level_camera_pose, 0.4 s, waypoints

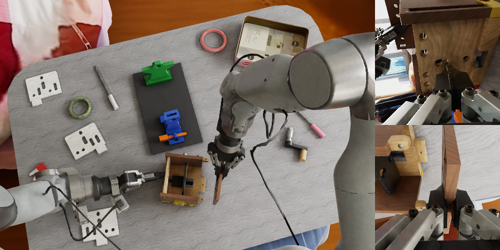R 84 1127 242, -11 88 -47, 99 4 -16, 8. L -68 1172 262, 94 24 25, -23 97 -6, 0. Camera 1254, 0 95 33, 100 0 0
R521782310489588453599504484008 L483793315594524525477597494000

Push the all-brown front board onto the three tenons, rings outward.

R517786309495587450599500489000 L483793316
